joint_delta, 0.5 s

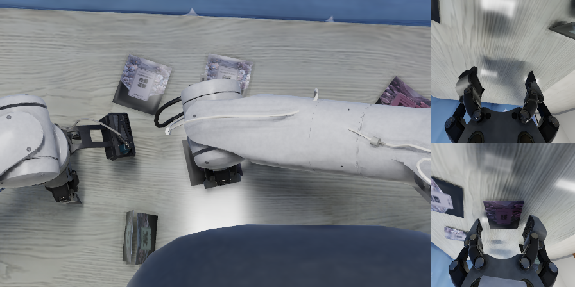R joints -7 -89 -27 -75 158 21 -60, 337 36 24, 0 -1 -100, -97 -26 0, 92. L joints 36 -30 -10 -109 39 -21 -66, 297 270 51, -1 0 -100, -96 -28 1, 93. Camera 184 30 1030, 17 1 -99, 5 -100 0

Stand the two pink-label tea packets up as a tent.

R560642517341423541550502 L469393494539466540433499
